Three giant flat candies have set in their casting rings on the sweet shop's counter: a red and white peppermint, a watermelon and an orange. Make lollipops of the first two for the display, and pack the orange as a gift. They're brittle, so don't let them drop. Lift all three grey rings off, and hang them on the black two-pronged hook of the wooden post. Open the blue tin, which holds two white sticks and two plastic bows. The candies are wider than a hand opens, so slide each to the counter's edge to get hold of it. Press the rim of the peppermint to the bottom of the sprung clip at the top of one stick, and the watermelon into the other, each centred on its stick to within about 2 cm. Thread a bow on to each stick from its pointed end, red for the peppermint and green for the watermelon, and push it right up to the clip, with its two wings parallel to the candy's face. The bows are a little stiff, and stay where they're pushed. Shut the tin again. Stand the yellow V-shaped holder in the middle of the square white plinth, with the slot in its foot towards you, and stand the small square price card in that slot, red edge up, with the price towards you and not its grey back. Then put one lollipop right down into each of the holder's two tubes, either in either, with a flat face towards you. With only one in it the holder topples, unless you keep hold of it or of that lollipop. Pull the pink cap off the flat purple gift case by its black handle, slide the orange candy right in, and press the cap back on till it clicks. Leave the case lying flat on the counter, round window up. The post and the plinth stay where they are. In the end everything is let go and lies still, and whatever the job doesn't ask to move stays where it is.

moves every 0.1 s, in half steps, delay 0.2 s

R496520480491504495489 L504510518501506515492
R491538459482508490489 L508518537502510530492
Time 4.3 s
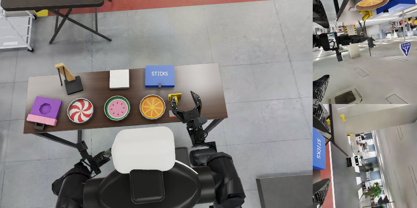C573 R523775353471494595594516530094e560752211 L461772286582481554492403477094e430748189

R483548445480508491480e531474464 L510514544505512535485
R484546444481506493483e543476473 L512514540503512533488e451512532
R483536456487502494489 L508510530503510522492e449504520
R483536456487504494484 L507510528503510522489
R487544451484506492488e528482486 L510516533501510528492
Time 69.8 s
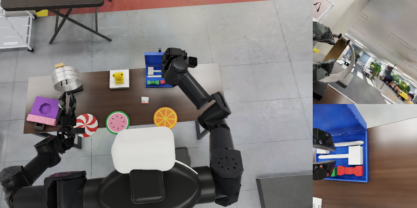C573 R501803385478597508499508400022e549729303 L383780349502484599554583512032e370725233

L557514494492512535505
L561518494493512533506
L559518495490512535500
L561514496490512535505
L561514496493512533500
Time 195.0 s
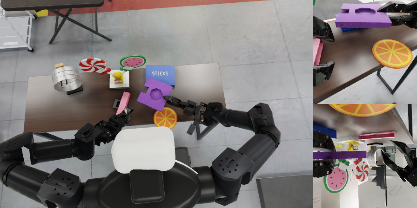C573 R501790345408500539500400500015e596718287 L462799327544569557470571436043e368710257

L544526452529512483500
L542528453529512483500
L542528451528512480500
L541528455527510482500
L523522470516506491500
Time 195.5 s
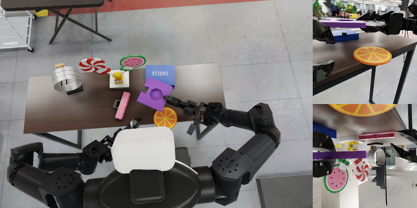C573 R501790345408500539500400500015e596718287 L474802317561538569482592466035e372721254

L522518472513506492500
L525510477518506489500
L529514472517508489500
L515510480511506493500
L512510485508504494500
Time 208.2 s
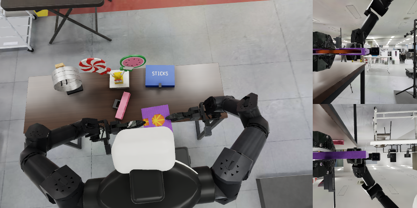C573 R504793316402500482500400500015e586719296 L480793312598500518500600500007e381722268

L508498501e500508494
hold
hold
hold
L503498499498500499522
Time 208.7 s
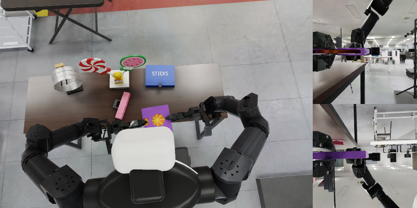C573 R505793316402500482500400500015e586719296 L482793313598500518500600500007e381724268

L503500499498500499522
L500500500500500500518
L497502501500500500508
hold
hold
hold
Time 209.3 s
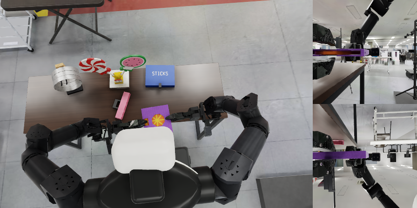C573 R504793316402500482500400500015e586719296 L483792312598500518500600500027e381724268

hold
L474500495
L448500491
L437506497490494509505
L446508504481490517505
L456502512474488519509
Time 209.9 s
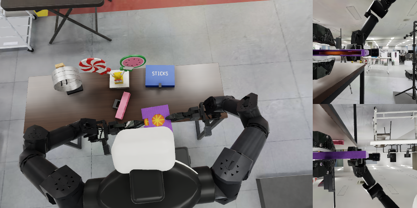C573 R504793316402500482500400500015e586719296 L476793311598501519499600498028e379722266

L459502520471486522507
L464502525473486522511
L465502528474486521508
L467502529472486520511
L467504529471486522507
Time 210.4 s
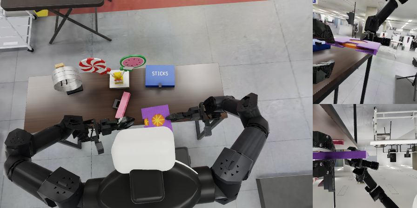C573 R504793316402500482500400500015e586719296 L465796315593526527482595473039e371713261

L469504529473488522510
L471504530474488521508
L470504532474486521511e491486490
L470504532471486522508e492488493
L471502534472484520510
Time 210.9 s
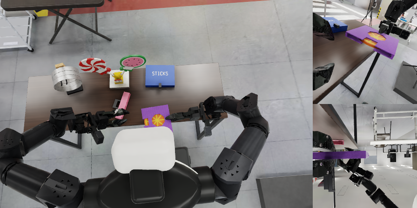C573 R504793316402500482500400500015e586719296 L457798323582551527468578446053e368706259

L474502533474486521507
L472502533474488521508
L476500534474488521506
L475500536474486521500
L477500535474486521500
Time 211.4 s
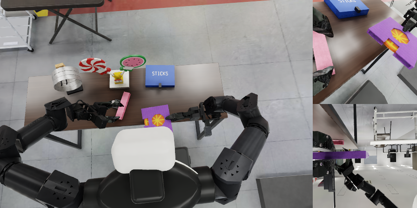C573 R504793316402500482500400500015e586719296 L449801329567571520463556426064e367704260

L476500534473488522500
L473502535473488522500
L476500534476488519500
L479500529480490516500
L483500524485492514500
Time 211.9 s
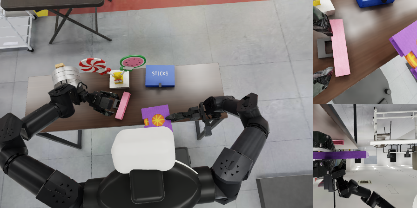C573 R504793316402500482500400500015e586719296 L441803337547588505465523409068e372701270

L492500516492494506500e512506513
L494500513494496504500e509508510
L489504509491494507500
L490500509491496507500
L492498512491496507500
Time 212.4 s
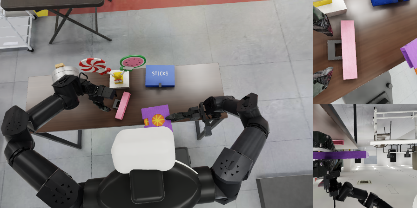C573 R504793316402500482500400500015e586719296 L437804341539592498469511405068e376702276

L489500513491494507500
L492500512491496507500
L494500506494498504500
hold
hold
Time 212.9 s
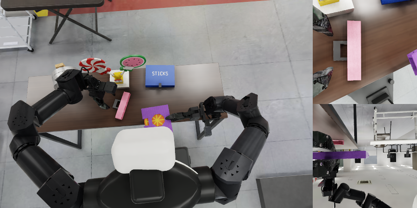C573 R504793316402500482500400500015e586719296 L435805344533594491473500404068e381702281

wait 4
L502508501
L504514499
L507520498
L506522496
L505520498
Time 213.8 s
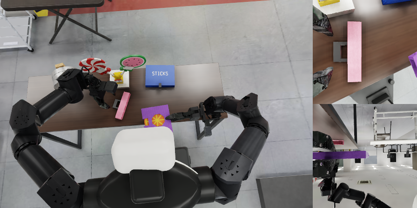C573 R504793316402500482500400500015e586719296 L435806344533594490473499404068e382703282

L506518496
L508518496
L505520498
L505518498
L503516497
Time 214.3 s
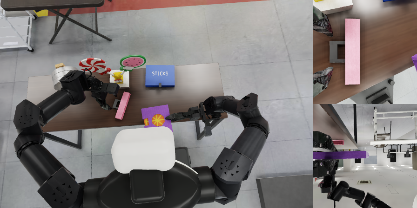C573 R504793316402500482500400500015e586719296 L436810344533594490473499404068e383705283

L505516498
L505516498
L503512497
L501506498500500500460
L501504498500500500460
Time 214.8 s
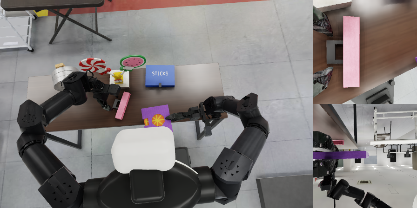C573 R504793316402500482500400500015e586719296 L437813344533594490473499404068e385706283

L503502499500500500460
L503502499500500500460
L503502499500500500460
L503502499500500500460
hold
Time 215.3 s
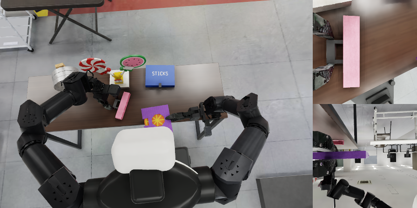C573 R504793316402500482500400500015e586719296 L437814343533594490473499404052e385706283

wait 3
R474502514500506500490 L501480498502496501490
R447504530500510500490 L499458497501492503490
R457500519 L500462500
R459500520500504500490 L493458489501486504490
R452506530501508498490 L483452469501474509490
R443500529502506501490 L486454468501476509490
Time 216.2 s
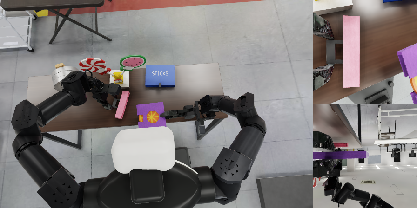C573 R497794321401500487500400500015e583721297 L437808342531595492479499402052e381703281

R453502526500506500490 L491468471502482507490
R475502517 L496482486501492503490
R477502511500504500490 L494484487501492503490
R474504514500504500490 L492484487501488504490
R478500509 L497486490501492503490
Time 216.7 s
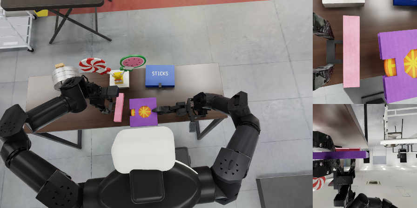C573 R487794327400501492499400500015e578723299 L433802335525597497496498400052e375698275

R482500509502504501490 L498486493502492501490e492502487
R484502509 L494486492501490503490
R488500504 L498490493499494502490
R488500504500502500490 L500490494500496500490
R487500506 L496488492501492503490
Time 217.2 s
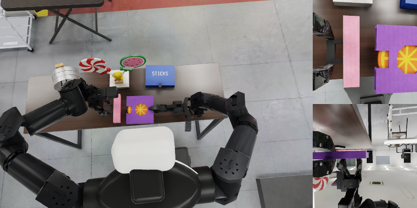C573 R482795330400500495500400499015e576724299 L431799332522598499504498400052e373698272

R488500504499502502490 L496488492501492503490
R488500504499504502490e498510493 L501490498
R488502504 L499494502
R490500505 L501496504
R493500502 L501496503
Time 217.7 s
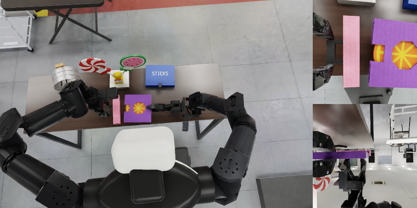C573 R479795332400500498500400500015e575725299 L430798330520598500508498400052e372697272

L501496503
L501496503
L499496502
hold
hold
hold
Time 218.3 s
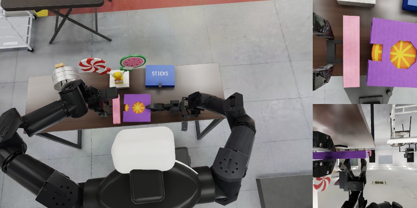C573 R479795332400500498500400500015e574726298 L430798331520598501509499400052e372697272

hold
L504496499
L509492499499500502490
L511488499
L513488500501500503490
L511492499
L515496501
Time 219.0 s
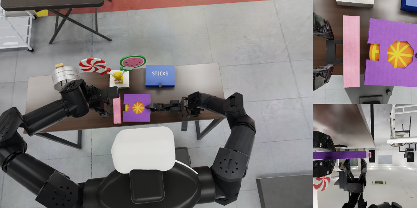C573 R478795332400500498500400500015e574726298 L431796330519598500509499400052e372696272

L514498503
L515500501
L516502503
L515502505
L511502504
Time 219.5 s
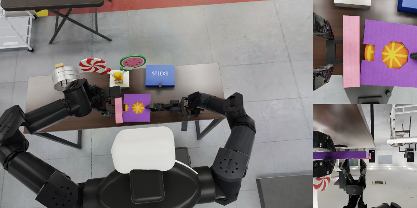C573 R478795332400500498500400500015e574726298 L434795331519598501510499400052e374696274

L507502505
L509502505
L513502505500502500490
L513502505
L513502505500506500490
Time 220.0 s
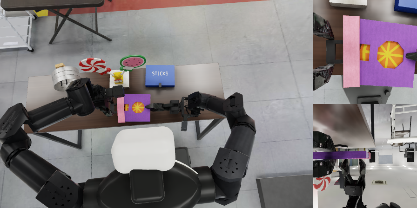C573 R478795332400499498501400500015e574726298 L437795331519598500509499400052e375697276

L518502504502510501490
L516500503502510501490
L514500503500508500490
L514502503500508500490
L516502503500508500490
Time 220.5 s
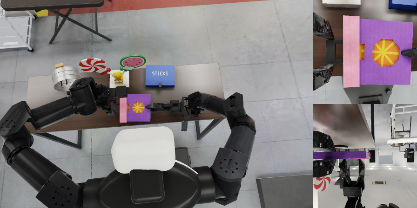C573 R479795332400500498500400500015e574726298 L440795332519598500504499400052e377697278

L515502501
L515500501
L515500501
L519500500
L519502500
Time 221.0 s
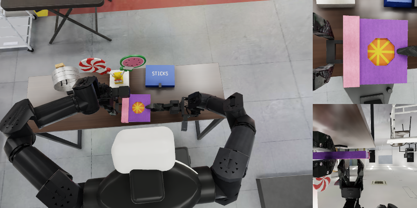C573 R478795332400500498500400500015e574726298 L443795332518598499500499400052e379697280

L519502500
L510500501
L502498501
L497498501
hold
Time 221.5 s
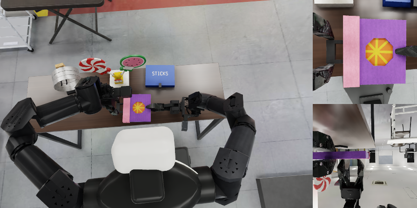C573 R479795332400500498500400500015e574726298 L444795332518598499501499400052e380697281

hold
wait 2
R499500502500502500526
R500500500500502500526
R502500501500500500523
R507504505501502498511
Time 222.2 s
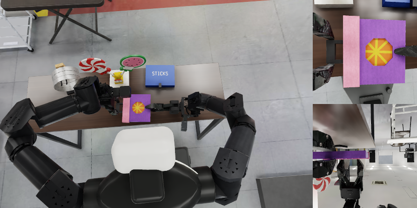C573 R478795332400499498501400500023e574726298 L444795333518598499500499400052e379697281

R505502504
hold
hold
hold
R525500502
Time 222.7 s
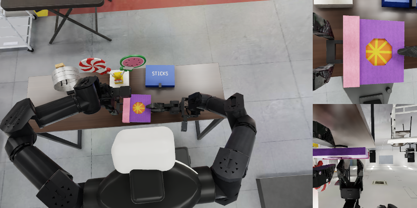C573 R478795332400500499500400500039e575725298 L444795333518598499500499400052e379697281

R548500502
R554504502
R548504502
R538502500 L492524510
R534504501 L487546519
R522504499 L485542512
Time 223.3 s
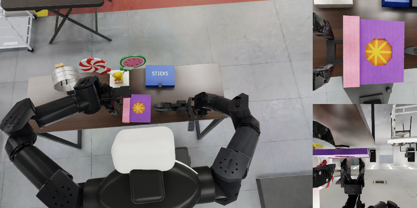C573 R488794332400499499501400499039e579724297 L444796333519598499500499400052e379698281

R517504500 L489536507
R518502498 L493534508
R515502499 L492528504
R515502499 L496524501
R515500499 L497524501
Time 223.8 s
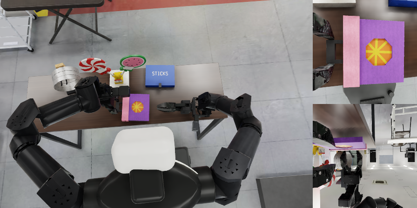C573 R493795332400500499500400499039e580723297 L442805336519598499500499400052e381701282

R515502499 L496524499
R507502498 L498518499
R503502497 L500516500
L500518500
L498518499
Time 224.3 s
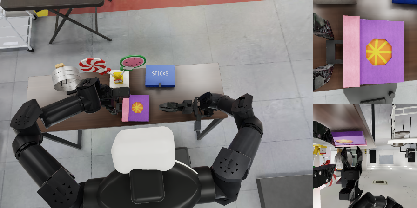C573 R496795332400500499500400499039e581723296 L441809337519598499500499400052e382703282

L496518499
L499512497
L499506497
hold
hold
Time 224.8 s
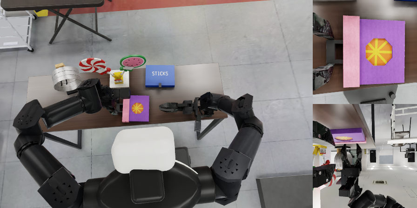C573 R496795332400500499500400500039e581723296 L441812337519598499500499400052e383705282

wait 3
L500502500499500502519
L500502500499500502519
L501500498500500500517
L498500499500498500508
hold
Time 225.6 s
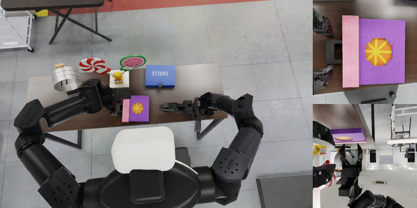C573 R496795332400500499500400500039e581723296 L441813337518598499500499400065e384705283

hold
L504498501
hold
L502472501
L500446500
L487414506
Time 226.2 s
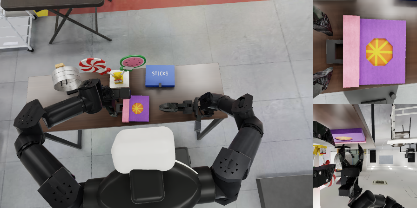C573 R496795332400500499500400500039e581723296 L441812336518598499500498400070e383704282

L474398508
L480434510
L493476508
hold
hold
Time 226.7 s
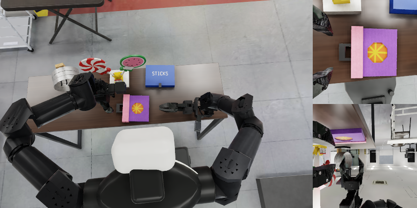C573 R496795332400500499500400500039e581723296 L438795337518598499500499400070e378696280

hold
hold
hold
hold
hold
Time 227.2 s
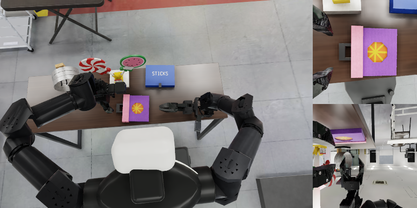C573 R496795332400500499500400500039e581723296 L438795337518598499500499400070e378696280

hold
hold
hold
hold
hold
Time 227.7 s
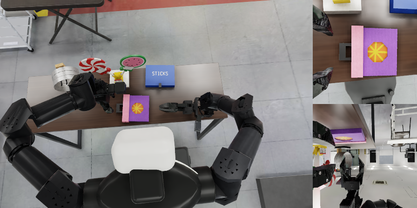C573 R496795332400500499500400500039e581723296 L438795337518598499500499400070e378696280

hold
hold
hold
hold
hold
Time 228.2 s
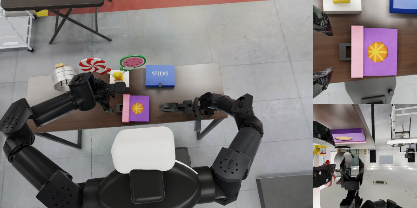C573 R496795332400500499500400500039e581723296 L438795337518598499500499400070e378696280

done
